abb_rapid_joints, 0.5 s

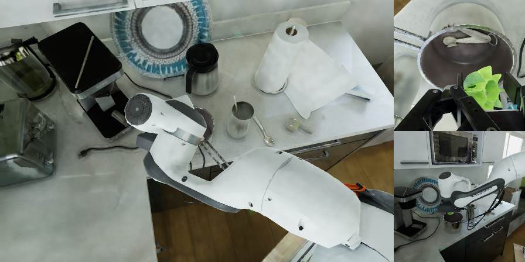R joints 9 12 -3 -102 -28 119 84, 659 -16 170, 17 -39 -90, 90 43 -1, 54. Camera 305 210 930, 35 -29 -89, -65 -76 -1
MoveAbsJ [9.1,12.0,-2.6,-101.8,-28.2,118.6,84.2], vmax, fine, tool0;
g_MoveTo 53.9;

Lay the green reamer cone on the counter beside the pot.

MoveAbsJ [15.2,17.2,-0.2,-95.7,-28.7,112.1,96.1], vmax, fine, tool0;
g_MoveTo 14.0;
